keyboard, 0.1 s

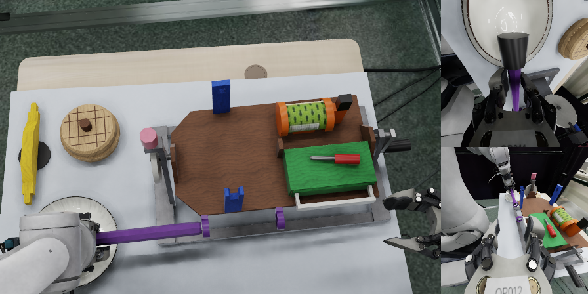R 254 767 187, -99 9 6, 6 0 100, 55. L -226 915 190, -2 96 26, -11 -27 96, 25. Camera 1014, 0 93 37, 100 0 0

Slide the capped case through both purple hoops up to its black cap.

L> d2 x25
